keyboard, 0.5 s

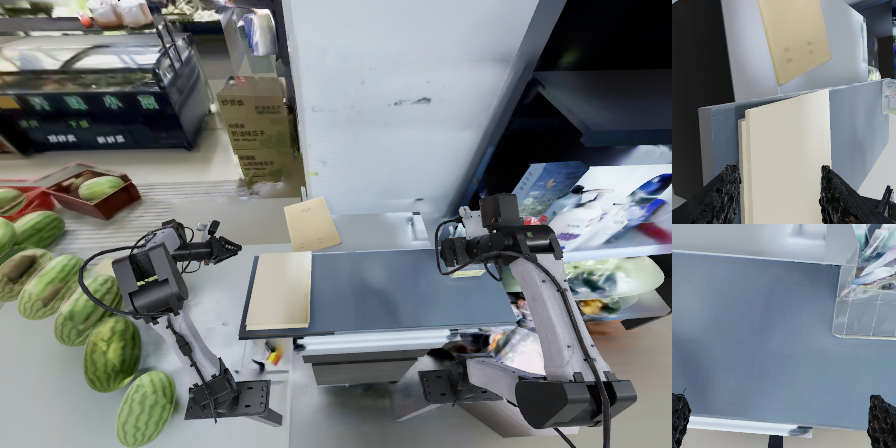R 324 619 399, -5 88 47, 99 0 12, 88. L -329 782 511, 76 52 38, 60 -80 -11, 42. Camera 885, 0 78 62, 100 0 0

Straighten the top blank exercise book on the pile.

L> d15 f5 w59 q2 l1
